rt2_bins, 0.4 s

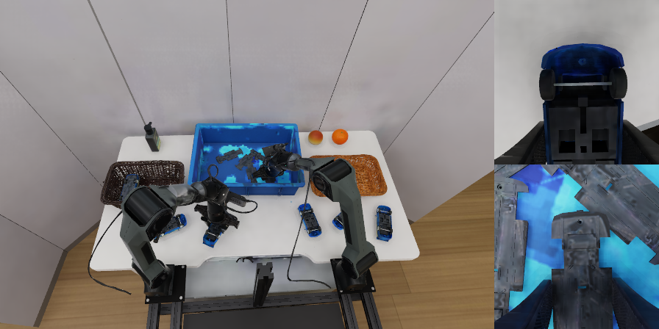R 412 -83 17, 31 9 -95, 27 -96 0, 44. L 167 127 69, -16 6 -98, -44 -90 2, 49. Camera -192 35 1018, 55 -2 -84, -4 -100 0

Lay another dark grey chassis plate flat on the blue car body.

0 128 128 128 128 128 128 163 129 46 122 126 125 40 155
